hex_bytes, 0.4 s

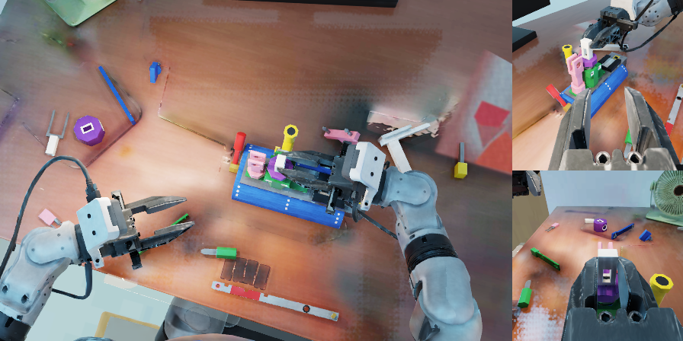R 42 837 204, -96 5 26, 26 1 97, 17. L -95 805 131, 93 16 32, 33 -6 -94, 29. Camera 961, 0 97 23, 100 0 0

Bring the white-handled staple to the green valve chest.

7AF8028047FC7F7801FFF800800800800800800A69
